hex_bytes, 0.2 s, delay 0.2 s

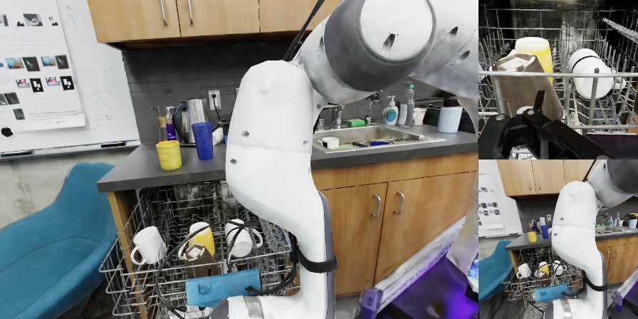R -62 454 471, -11 14 98, 99 0 11, 88. Camera 306, -2 32 95, 100 7 0

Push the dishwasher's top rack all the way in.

8008008007F580480B760
